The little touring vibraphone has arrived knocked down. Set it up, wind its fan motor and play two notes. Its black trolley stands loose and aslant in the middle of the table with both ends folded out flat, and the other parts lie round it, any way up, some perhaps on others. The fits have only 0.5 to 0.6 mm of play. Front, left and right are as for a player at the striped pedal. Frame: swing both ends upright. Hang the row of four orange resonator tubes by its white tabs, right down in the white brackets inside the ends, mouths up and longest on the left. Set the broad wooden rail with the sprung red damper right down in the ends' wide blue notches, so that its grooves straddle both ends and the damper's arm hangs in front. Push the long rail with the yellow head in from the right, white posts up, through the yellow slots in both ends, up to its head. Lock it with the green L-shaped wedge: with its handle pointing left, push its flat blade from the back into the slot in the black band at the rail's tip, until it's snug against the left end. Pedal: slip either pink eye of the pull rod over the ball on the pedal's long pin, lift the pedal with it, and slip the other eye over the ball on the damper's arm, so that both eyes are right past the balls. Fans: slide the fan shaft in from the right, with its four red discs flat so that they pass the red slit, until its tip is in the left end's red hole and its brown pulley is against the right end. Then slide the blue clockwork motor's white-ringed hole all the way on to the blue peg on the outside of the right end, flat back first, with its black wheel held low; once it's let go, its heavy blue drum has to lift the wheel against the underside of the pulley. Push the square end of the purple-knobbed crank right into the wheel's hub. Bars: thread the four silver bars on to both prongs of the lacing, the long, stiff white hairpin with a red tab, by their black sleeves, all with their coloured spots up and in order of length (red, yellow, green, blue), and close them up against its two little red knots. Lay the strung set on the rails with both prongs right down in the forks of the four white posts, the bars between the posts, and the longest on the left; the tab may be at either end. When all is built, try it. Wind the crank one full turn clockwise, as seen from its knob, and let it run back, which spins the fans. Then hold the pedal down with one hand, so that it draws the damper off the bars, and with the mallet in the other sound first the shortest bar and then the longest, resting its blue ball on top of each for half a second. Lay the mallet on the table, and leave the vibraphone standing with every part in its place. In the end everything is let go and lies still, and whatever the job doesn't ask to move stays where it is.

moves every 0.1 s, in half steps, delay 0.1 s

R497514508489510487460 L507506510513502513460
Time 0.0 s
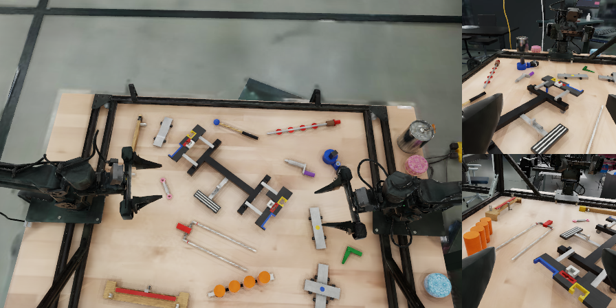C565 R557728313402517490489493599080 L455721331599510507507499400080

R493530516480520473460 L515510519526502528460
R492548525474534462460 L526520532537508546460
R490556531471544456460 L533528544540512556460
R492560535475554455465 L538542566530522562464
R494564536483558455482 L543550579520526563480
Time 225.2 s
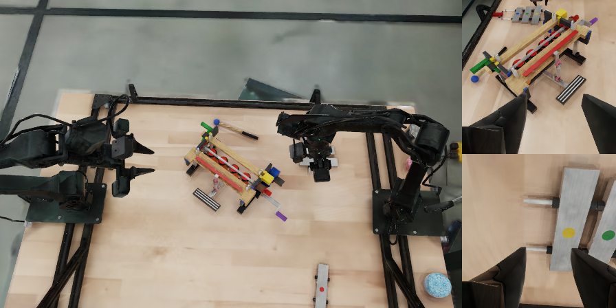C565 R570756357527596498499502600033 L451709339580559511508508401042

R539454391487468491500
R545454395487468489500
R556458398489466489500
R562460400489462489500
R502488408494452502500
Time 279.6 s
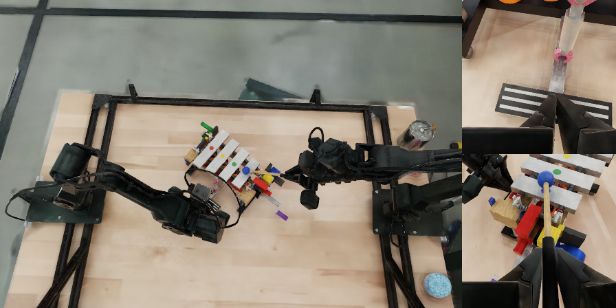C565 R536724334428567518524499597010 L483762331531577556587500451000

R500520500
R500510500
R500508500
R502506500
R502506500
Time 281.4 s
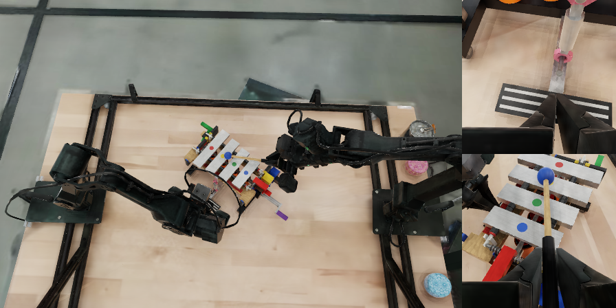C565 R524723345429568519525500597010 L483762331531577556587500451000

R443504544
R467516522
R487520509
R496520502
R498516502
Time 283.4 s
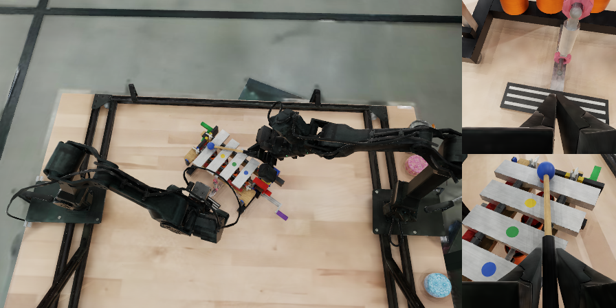C565 R513728354428567519525500597010 L482756330531577556587501451000

R527448458502500502492 L470422470484518495500
R526452436506500506492 L462406470473532492500
R498458412508500507492 L448394467467548486500
R469456398513498511492 L436394464467556482500
R463448390513498517492 L426400465472562474500
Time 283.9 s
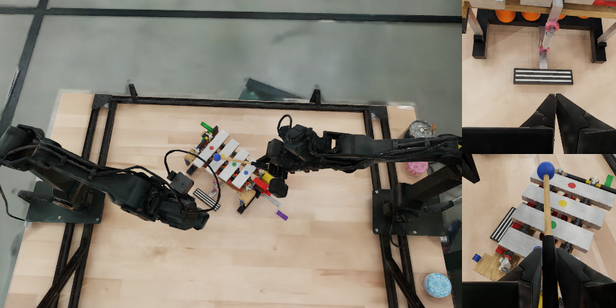C565 R516719338427565521524496597010 L473734322547583530572483433000

R471450388511498517492 L420404465478564467500
R458496410503506514492 L416420465484562463500
R444540431497514508492 L418428465489560459500
R441584456492520503492 L434452474496548466500
R443592461490520503492 L449464479498536472500
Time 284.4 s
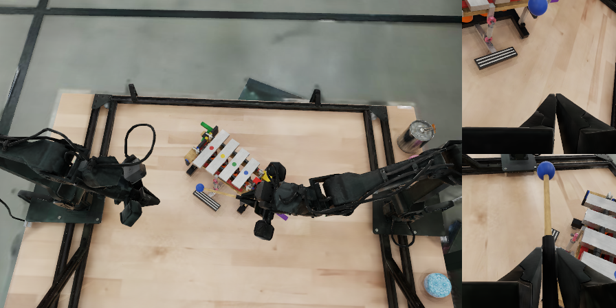C565 R505720316423557527528493596010 L454713314573566484521456412000

R452602465490520505492 L473484490499518486500
R460604462492520504492 L492496495498506494500
R470606464494520504492
R478604467494518504492
R487592477496514504492
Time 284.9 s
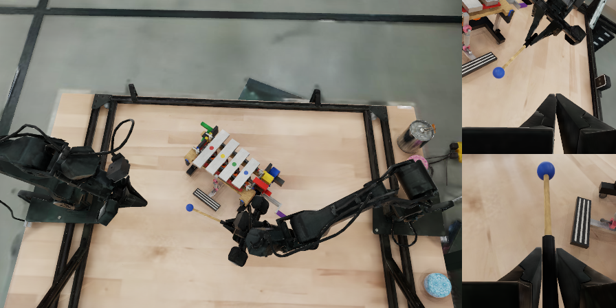C565 R496747307428558537544498590010 L449709312578558474505454412000

R493578486496508504492
R496556494498504504492
R496546500
R496530500
R498522500
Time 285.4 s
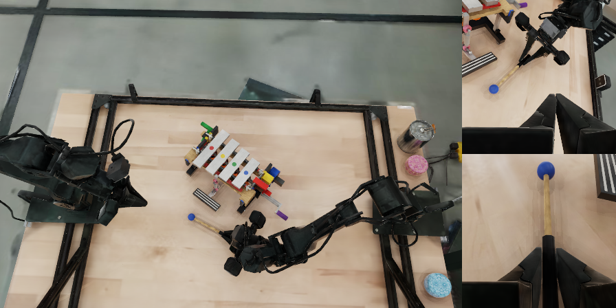C565 R495764305429557540549500587010 L449709312578558474505454412000

R496508500
hold
hold
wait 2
R500498500500500502515 L500500500500500500540
R500500498500500502515 L500500500502500500540
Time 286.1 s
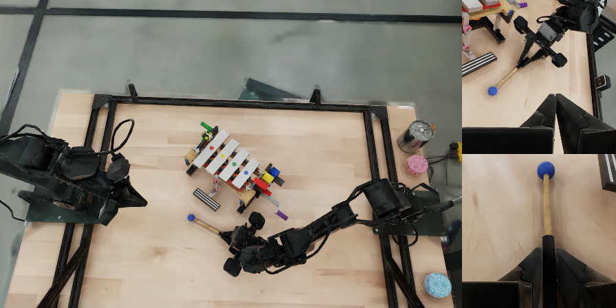C565 R494766305428557541549500587010 L449709312578558474505454412005

R500500500500500500512 L498498500500500500531
R498496500 L500498500500500500511
hold
hold
hold
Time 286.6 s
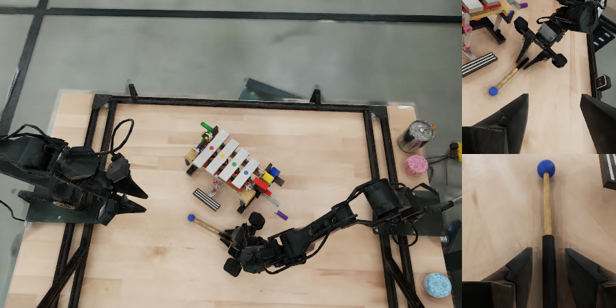C565 R494767305428557540549500587023 L449709312578558475505454411040

hold
R517488491
R535474480
R543458475
R543452477
R527436486
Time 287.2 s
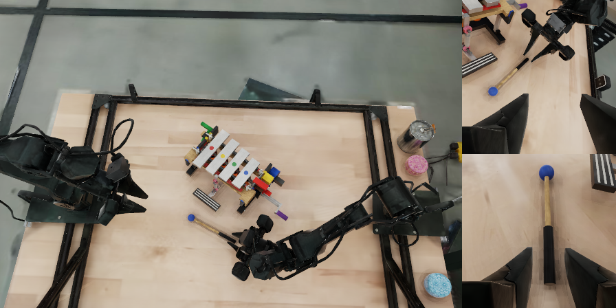C565 R500760301428556540549500587023 L449709312578558475505454412040

R514426495
R504432498
R504446502
R502472502
R500490500
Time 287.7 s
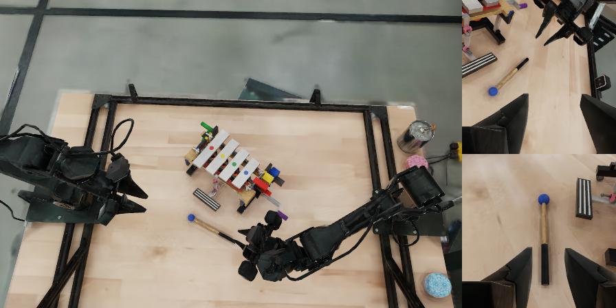C565 R503745300428556541549500587023 L449709312578558475505454412040

R500500500
hold
hold
hold
hold
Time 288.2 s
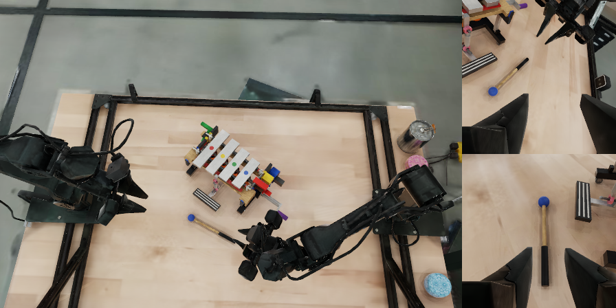C565 R503745300428556541549500587023 L449709312578558475505454412040

hold
hold
hold
hold
hold
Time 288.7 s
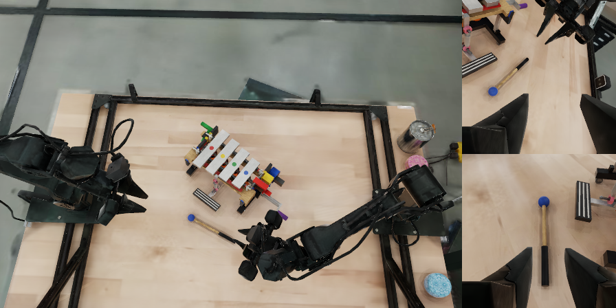C565 R503745300428556541549500587023 L449709312578558475505454412040

hold
hold
hold
hold
hold
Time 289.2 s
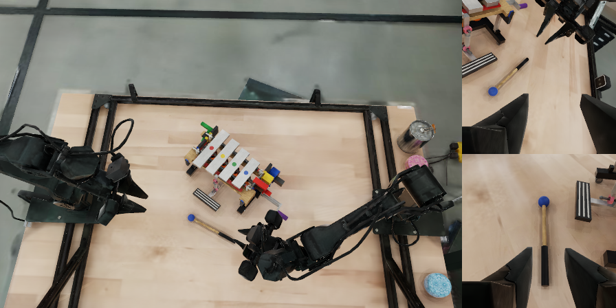C565 R503745300428556541549500587023 L449709312578558475505454412040

done
